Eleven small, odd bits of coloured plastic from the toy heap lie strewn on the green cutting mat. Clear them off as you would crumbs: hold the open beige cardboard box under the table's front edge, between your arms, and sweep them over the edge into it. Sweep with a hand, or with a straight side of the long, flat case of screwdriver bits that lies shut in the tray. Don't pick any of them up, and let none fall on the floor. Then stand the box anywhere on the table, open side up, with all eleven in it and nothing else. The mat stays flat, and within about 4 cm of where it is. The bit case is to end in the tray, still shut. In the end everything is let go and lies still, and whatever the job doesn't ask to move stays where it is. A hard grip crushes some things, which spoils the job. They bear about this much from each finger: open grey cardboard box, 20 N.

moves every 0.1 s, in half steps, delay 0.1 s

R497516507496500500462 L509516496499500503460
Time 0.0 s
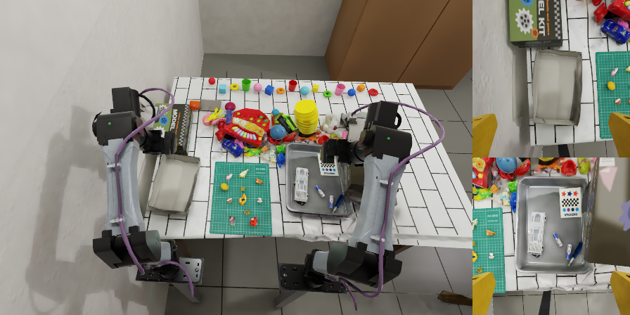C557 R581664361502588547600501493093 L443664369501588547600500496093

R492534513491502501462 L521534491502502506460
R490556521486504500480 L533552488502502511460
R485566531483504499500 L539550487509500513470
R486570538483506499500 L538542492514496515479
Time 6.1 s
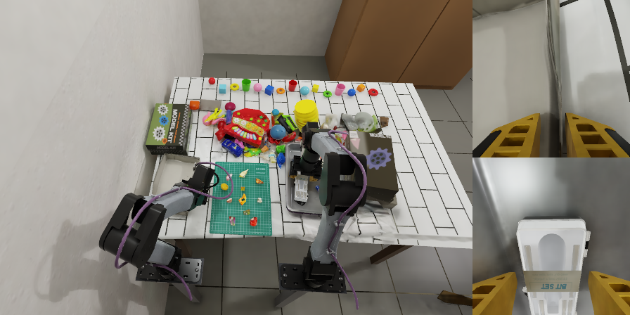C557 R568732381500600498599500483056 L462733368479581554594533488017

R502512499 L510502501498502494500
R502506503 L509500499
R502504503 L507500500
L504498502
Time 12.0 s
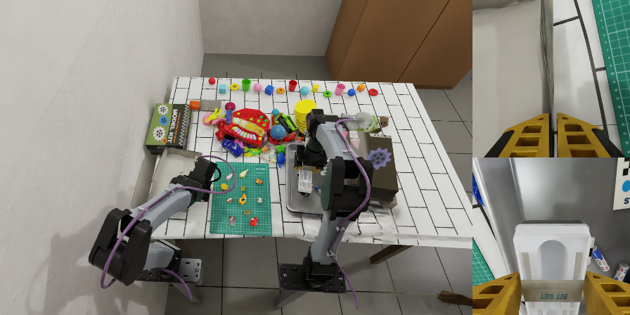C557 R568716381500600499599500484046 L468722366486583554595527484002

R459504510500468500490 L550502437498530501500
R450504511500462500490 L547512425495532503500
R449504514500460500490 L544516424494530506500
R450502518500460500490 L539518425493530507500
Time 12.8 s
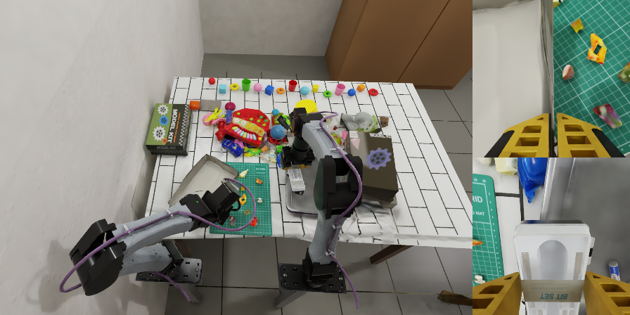C557 R557717383500600499599500510046 L490719348511582556583523450002

R449500514497458499490 L532514436501526509500
R449500509497458499490 L530510440503526508500
R448500508497458499490 L529506441504526509500
R449500507497458499490 L524506442505526508500
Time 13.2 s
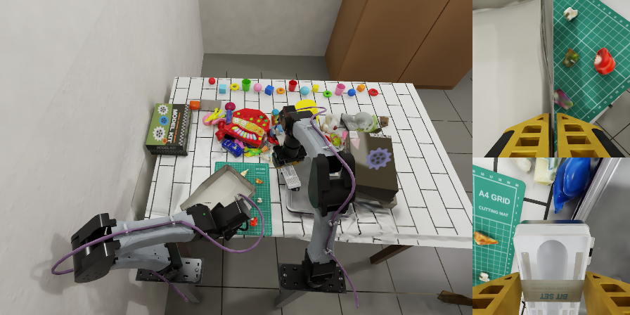C557 R549717386500600500596500530046 L500719334523583550569522431002

R448500508497458499490 L523504440505528508500
R448500508497458499490 L522502438506528506500
R447500506497458499490 L519500438506530506500
R447502506496458498490 L515500435508530505500
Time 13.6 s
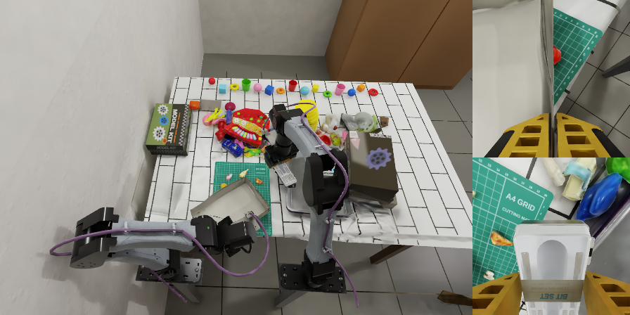C557 R542717387500600500589500546046 L507719321533584544553522418002

R448502505496458498490 L513498435508530505500
R448502505496458498490 L510496434509530503500
R450502504496458498490 L508496435509530503500
R450502504496458498490 L510494434508528502500
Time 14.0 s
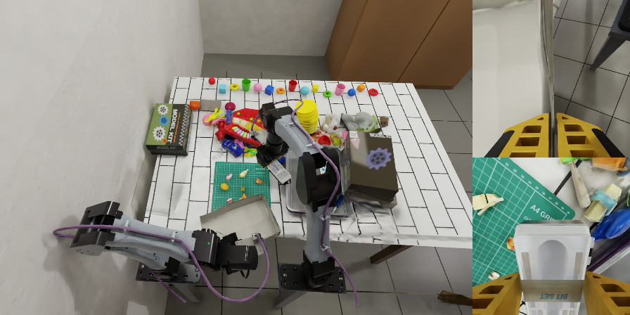C557 R535717389500600500581500559046 L510720309540584536536522409002

R450502504496458498490 L510494434508526502500
R449502502496458498490 L510496434508524502500
R449502502496458498490 L508498435510520501500
R448504500496458498490 L504498436510516501500
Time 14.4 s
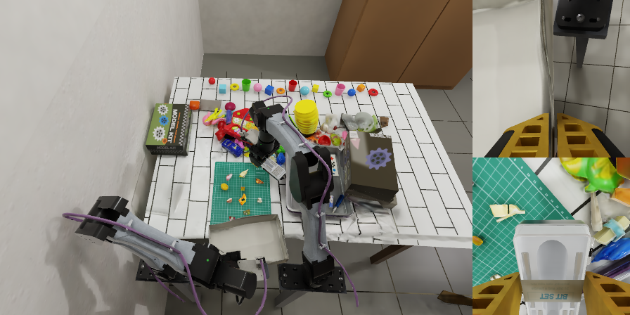C557 R528717391500600500568500573046 L512719293548584526514522403002

R448504500496458498490 L504498436509512499500
R450504499494458499490 L502498437509506499500
R450504499494458499490 L500498438509502499500
R450506499493458497490 L498498437511500498500
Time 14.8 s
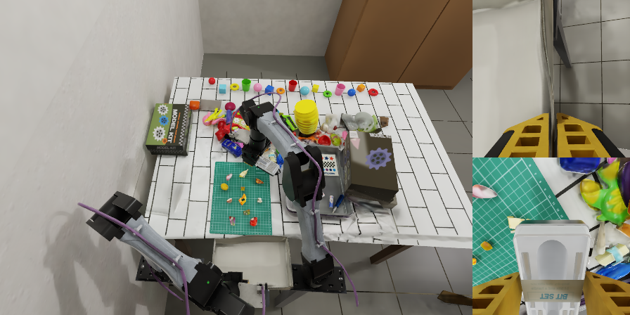C557 R520716393499600501555500584046 L512719278550584519501522402002

R448506498493456497490 L495498441511496498500
R447506496493456497490 L494500442511494498500
R450508492493456497490 L495500444511494498500
R451508491493456497490 L495502444512494497500
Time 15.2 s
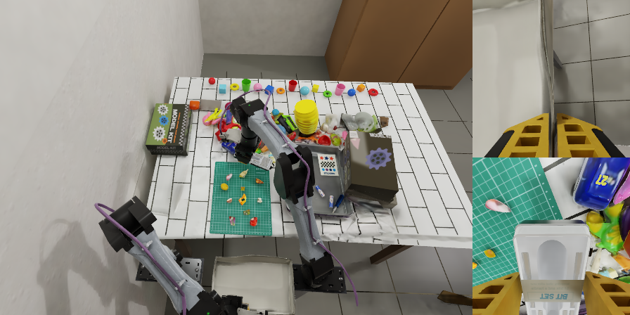C557 R514716395499600501541500591046 L512719265551584516496521402002

R451508491493458497490 L495502444512494497500
R451508491495458496490 L496512446512494497500
R451510491495458496490 L495518448512496497500
R454510487495456496490 L497538459514496496500
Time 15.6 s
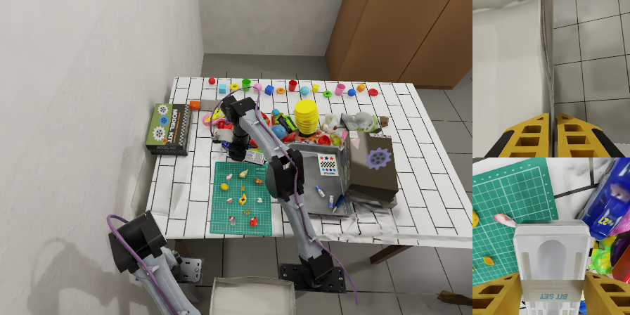C557 R506716398498600502523498597046 L510719248552584514494520402002

R455512486495456496490 L497554466514496496500
R461518477493458493490 L502572482514494496500
R460522478493458493490 L508580490510494493500
R464536481493462493490 L515584497505494490500
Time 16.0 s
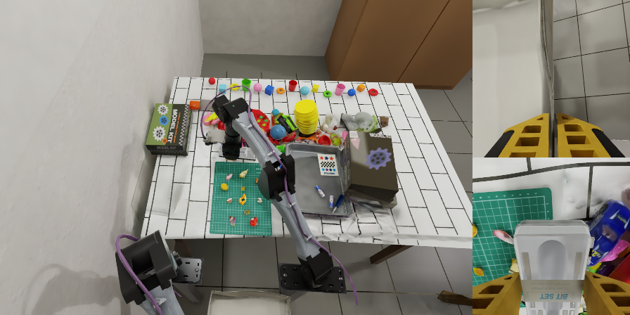C557 R498716400495600507506493600046 L508728241549585517492524403002

R470550479489466490490 L513590506505496490500
R483554478486474490490 L509598518508496490500
R491552479486482490490 L509600521509498492500
R494534483489488490490 L507594533506498491500
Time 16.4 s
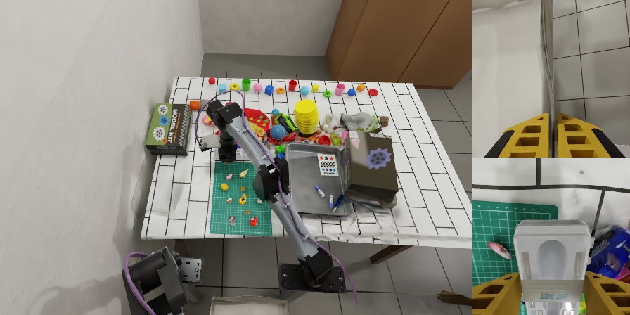C557 R494722400495600506494494600046 L508741240549585518493524403002

R494520483491490494490 L507588543505498490500
R492512484494490494490 L505574566506498491500
R492510484494492494490 L504560580506498491500
R495510484494492494490 L505538597506496491500
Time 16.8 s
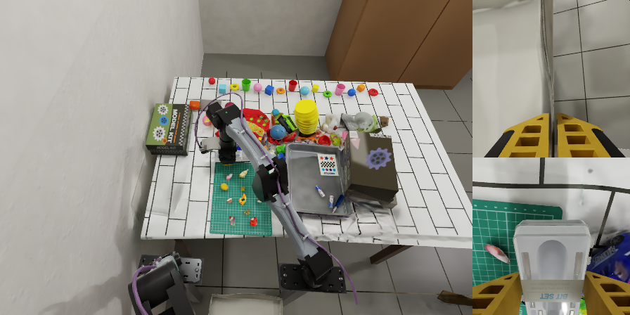C557 R494724399496600505492495600046 L507752243550585517493523403002

R499510484491494494490 L504524602507498493500
R506506487492498495490 L503508600507500493500
R510502489494500494490 L506494594503502491500
R511498491494502494490 L505490589501502490500
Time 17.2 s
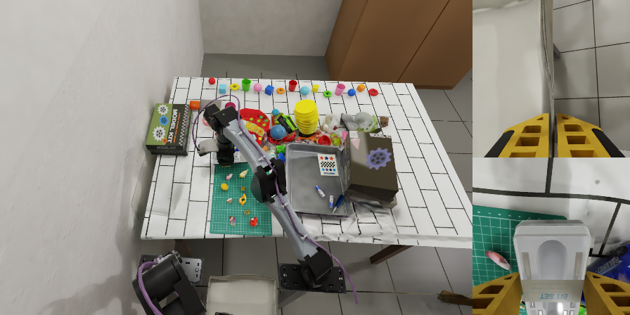C557 R492726398496600504488495599046 L505759258548585521496526404002

R511498491494502494490 L502492592502502492500
R511500491492502495490 L498496592504504495500
R511500491492502495490 L495496591504504495500
R511500491494500494490 L494498587502506496500
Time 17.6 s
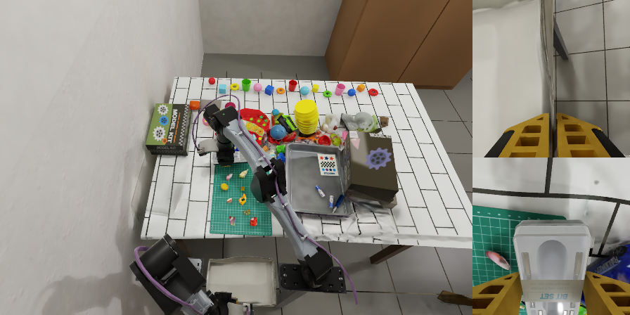C557 R492726399496600505488495599046 L504758275550584522500525403002

R510500489492500495490 L495498577502508496500
R511500491492502495490 L498498556502508496500
R511500491494500494490 L499496543502510496500
R510500489494500494490 L501494535502510496500
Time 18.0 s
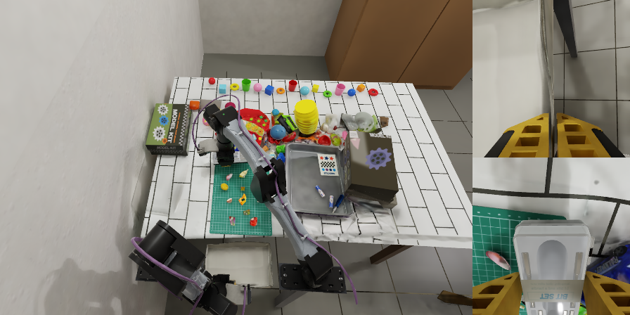C557 R492726399496600505488495599046 L503758287550584523501526403002

R510500489492500495490 L499496539502508496500
R510500489492500495490 L496498534502506499500
R510500489492500495490 L495498525502506499500
R507500488492500495490 L496498519501506497500
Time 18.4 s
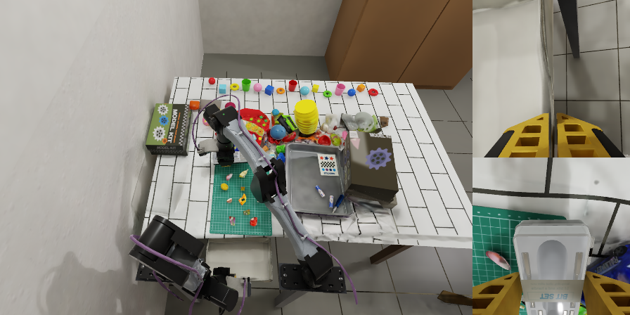C557 R492726399496600505488495599046 L503758291550584522500526403002

R507500488492500495490 L494498520501506497500
R507500488492500495490 L493500526
R507500488492500495490 L493500526
R507500488494500494490 L494498523
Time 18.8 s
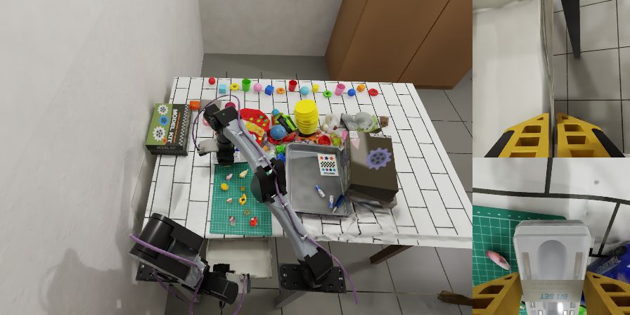C557 R492726399496600505488495599046 L503758294550584522500525403002

R507500488494500494490 L495498515502504496500
R507500488492500495490 L495496510502504496500
R510500489492500495490 L497496507
R510500489492500495490 L494498506
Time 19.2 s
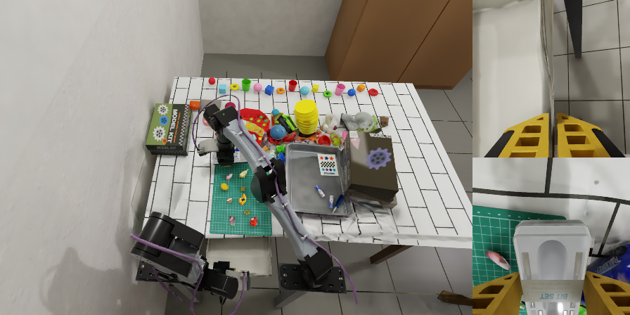C557 R492726399496600505488495599046 L503757296551584521499525403002

R507500488492500495490 L493498507
R507500488494500494490 L493500507
R507500488492500495490 L495498508
R510500489492500495490 L499498506
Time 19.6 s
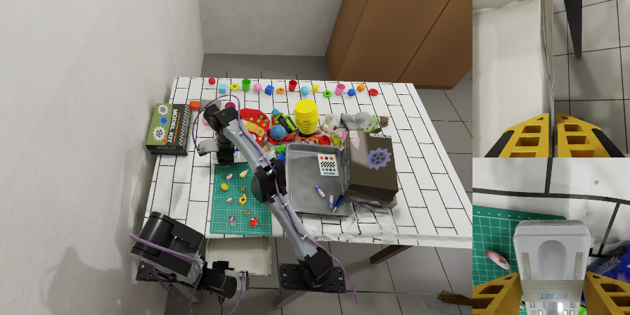C557 R492726399496600505488495599046 L502757296551583521498526403002

R510500489494500494490
R507500488494500494490
R507500488492500495490
R510500489492500495490
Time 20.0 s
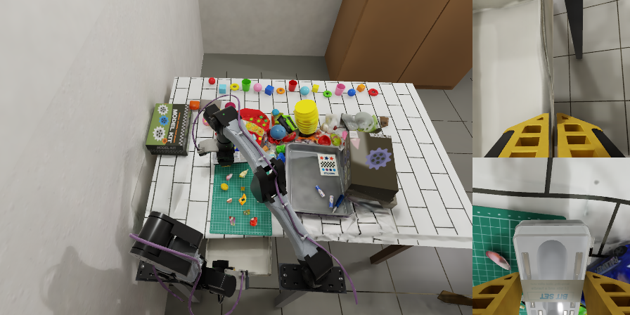C557 R492726399496600505488495599046 L502757297552583521498526403002

R510500489492500495490
R507500488492500495490
R507500488492500495490
R507500488494500494490
R507500488494500494490
R508500490494500494490
R510500489492500495490
R511500491492500495490
R510500489494500494490
R507500488492500495490
R507500488492500495490
R510500489492500495490
R507500488494500494490
R507516488492500495490
R508518487496500498490
R511534488498500501490
R508542487
R494532509508500509490
R450500566533500529490
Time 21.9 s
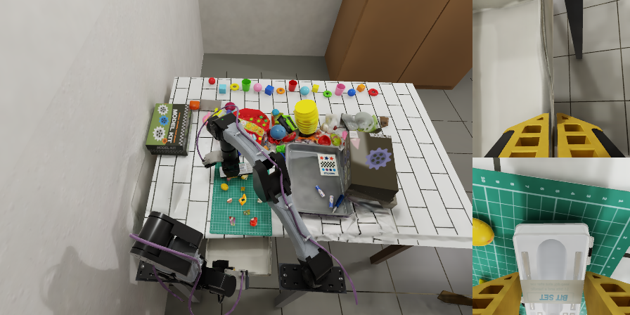C557 R500733388508599487488514598046 L502757297552583521498526403002

R445506574535500528490
R450510563529500526490
R449514557526498526490
R451516541524496525490
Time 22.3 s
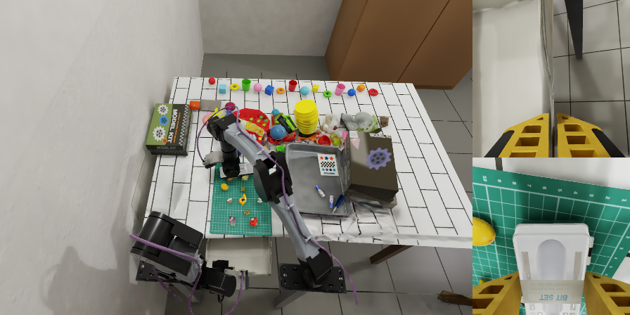C557 R500733388508599488488513598046 L502757297552583521498526403002

R450518525518494524490
R452518507515494524490
R455518493512494523490
R454518480514494522490
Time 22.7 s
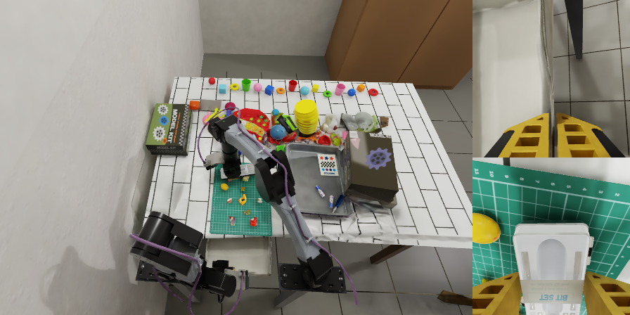C557 R501733386507599488487513598046 L502757297552583521498526403002

R448518474514492522490
R445518474517494522490
R445520474518494524490
R446520468518498524490
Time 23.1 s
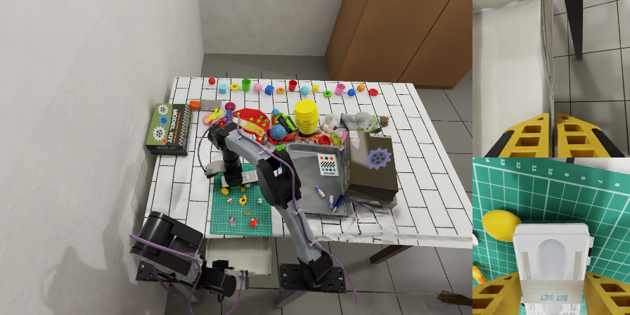C557 R502733378508599486484515598046 L502757297552583521498526403002

R447520463518498524490
R447520458518502524490
R446520454518502524490
R448522453519504526490
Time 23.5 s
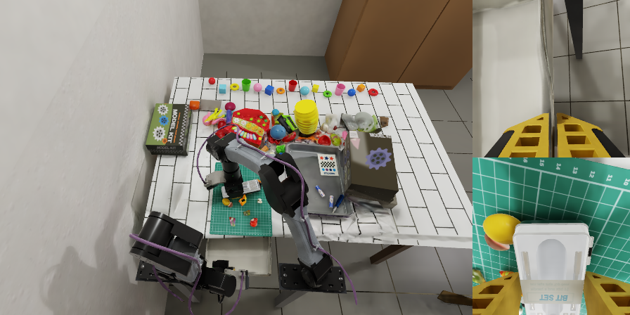C557 R502733367509599487482515597046 L502757297552583521498526403002

R448524453519506526490
R447526451519510526490
R447528451517512527490
R448528445516514528490
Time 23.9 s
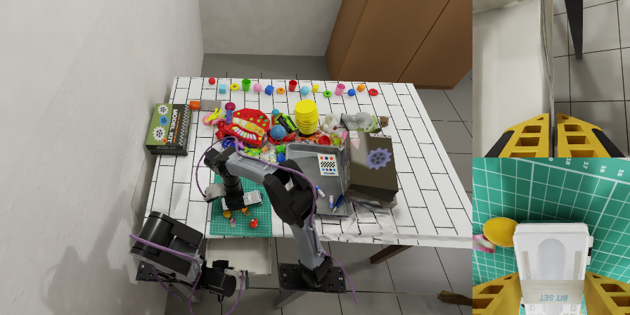C557 R503733355509599489482512598046 L502757297552583521498526403002

R449528443513514527490
R449528440512516526490
R450528437510518522490
R453528431507520522490
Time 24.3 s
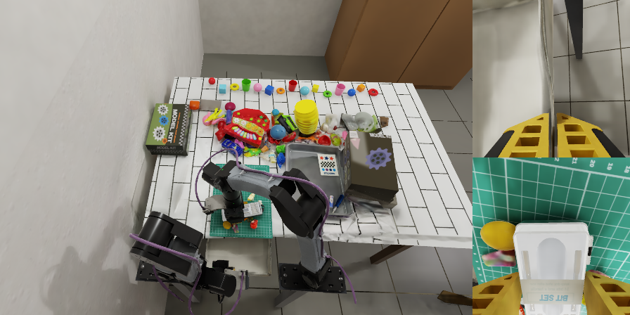C557 R503733343508600494487507599046 L502757297552583521498526403002

R457528426506522520490
R461528425505524518490
R463528428502524518490
R464522440502520518490
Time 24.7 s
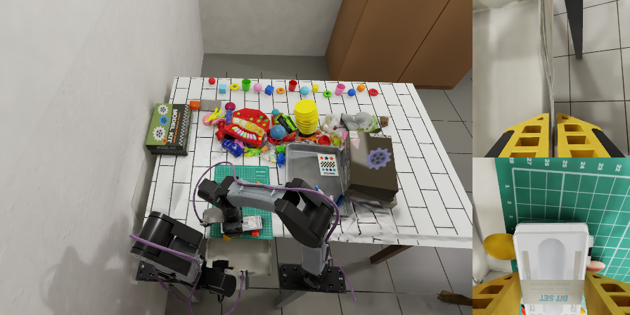C557 R502733332509600497495504600046 L502757297552583521498526403002

R465518446503516519490
R465508453504512521490
R466498458504508521490
R462474482505506523490
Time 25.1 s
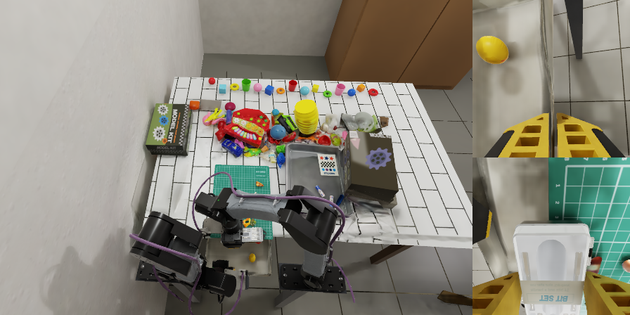C557 R503733323510599497501503600046 L502757297552583521498526403002

R460452504506506524490
R458438520509504525490
R447430532512504530490
R443448530512502533490
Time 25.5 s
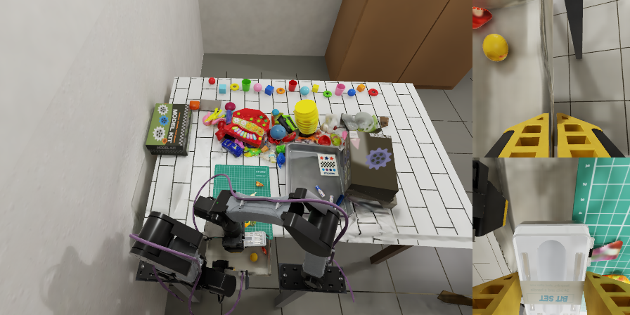C557 R505729320514599494502506600046 L502757297552583521498526403002

R450466525512502530490
R454480525511502528490
R450482525512502530490
R446484528513502532490
